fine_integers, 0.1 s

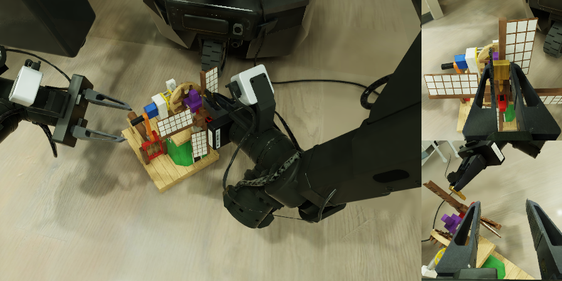R 272 -43 281, -4 100 -8, 92 0 -40, 44. L 179 80 264, -64 -75 -17, -75 66 -8, 15. Camera 516 163 642, -56 -14 -82, -25 97 0
27165,-4326,28067,-14253,-9725,-8372,4448,17928,8001,26438,6793,-16581,6880,1513

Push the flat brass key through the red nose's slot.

27161,-4313,28060,-14253,-9723,-8368,4538,17619,7806,26210,6815,-16534,6760,0
